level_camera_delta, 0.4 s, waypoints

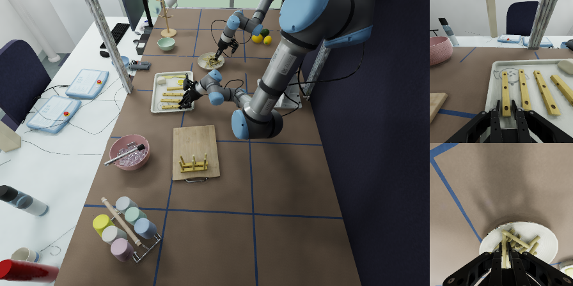R 5 977 1442, -35 93 13, -36 -1 -93, 16. L -225 995 975, -73 68 -6, -7 1 100, 32. Camera 1015, -1 82 57, 100 1 0

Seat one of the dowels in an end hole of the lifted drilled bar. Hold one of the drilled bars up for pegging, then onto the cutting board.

R497505503500500500499 L501500500500500500501
